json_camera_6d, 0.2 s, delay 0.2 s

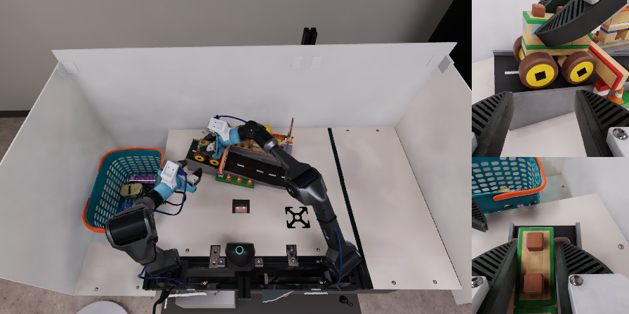R -126 -49 1076, -79 18 59, 22 -81 55, 31. L -174 41 1054, 49 -49 72, 86 42 -29, 59. Camera 1006, -2 -56 -83
{"right": {"position": [-0.126, -0.049, 1.076], "rotation": [-0.574, -0.563, -0.596, 0.223, -0.807, 0.547], "gripper": 0.031}, "left": {"position": [-0.174, 0.041, 1.054], "rotation": [0.163, -0.765, -0.623, 0.857, 0.423, -0.294], "gripper": 0.059}}

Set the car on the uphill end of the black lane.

{"right": {"position": [-0.127, -0.059, 1.065], "rotation": [-0.550, -0.563, -0.617, 0.233, -0.812, 0.535], "gripper": 0.000}, "left": {"position": [-0.174, 0.041, 1.054], "rotation": [0.163, -0.765, -0.623, 0.857, 0.423, -0.294], "gripper": 0.060}}
